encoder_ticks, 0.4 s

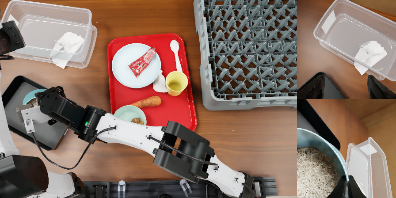R joints 67 133 103 8 10 -55, 287 350 168, 51 76 -39, 63 -3 78, 4. L joints 20 95 97 -52 0 0, 418 397 291, 61 21 -76, 32 -95 0, 49. Camera 43 32 891, 30 -2 -95, -3 -100 1
2813,3566,3221,2135,2167,1424,4,2270,3126,3151,1461,2048,2048,49

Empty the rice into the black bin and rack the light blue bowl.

2831,3624,3188,2352,2143,1181,0,2270,3126,3151,1461,2044,2047,49
